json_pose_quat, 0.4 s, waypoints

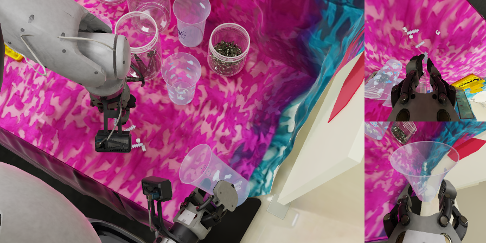R 300 -176 115, 99 -11 -12, 3 -61 79, 69. L 339 96 83, -5 -1 -100, -47 88 1, 6. Camera 136 -182 946, 28 15 -95, 48 -88 0
{"right": {"position": [0.300, -0.176, 0.115], "rotation": [0.328, 0.690, 0.293, 0.575], "gripper": 0.069}, "left": {"position": [0.339, 0.096, 0.083], "rotation": [0.026, 0.242, -0.970, 0.000], "gripper": 0.006}}

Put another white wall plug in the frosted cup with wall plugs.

{"right": {"rotation": [0.327, 0.690, 0.293, 0.575], "gripper": 0.029}, "left": {"position": [0.334, 0.064, 0.147], "rotation": [0.073, 0.483, -0.873, 0.014], "gripper": 0.000}}
